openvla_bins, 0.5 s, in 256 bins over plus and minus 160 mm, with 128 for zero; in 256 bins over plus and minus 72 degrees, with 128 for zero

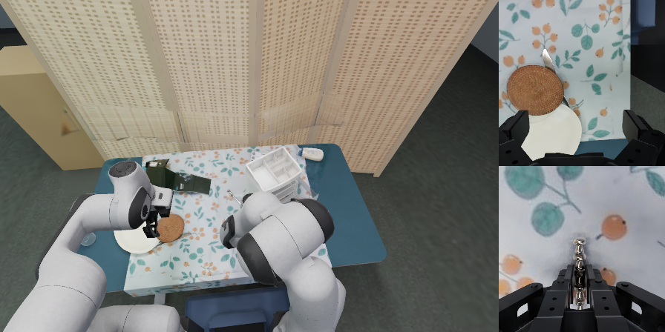R 9 328 1169, 0 62 78, 54 66 -53, 11. L -330 210 915, 1 62 78, 3 78 -62, 85. Camera 1140, -1 -62 -78

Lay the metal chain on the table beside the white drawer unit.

128 119 114 128 128 128 91 128 128 128 128 128 128 255
